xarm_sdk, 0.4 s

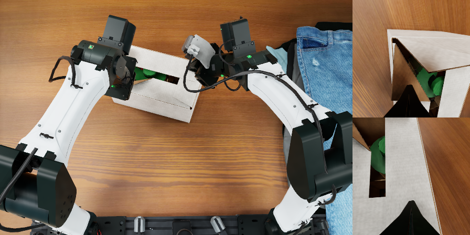R 424 -27 132, 32 64 -70, 91 -42 3, 0. L 371 147 152, 28 -4 -96, 92 -26 28, 0. Camera 29 35 866, 32 -3 -95, -1 -100 2
right.set_servo_cartesian([423.8, -26.5, 132.3, 177.5, -45.5, 66.8])
right.set_gripper_position(0)
left.set_servo_cartesian([370.5, 147.0, 151.6, 163.7, -2.0, 74.9])
left.set_gripper_position(0)

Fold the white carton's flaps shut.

right.set_servo_cartesian([417.5, -26.2, 124.7, 178.3, -44.1, 66.4])
right.set_gripper_position(3)
left.set_servo_cartesian([394.1, 139.3, 195.4, 162.1, 0.3, 73.2])
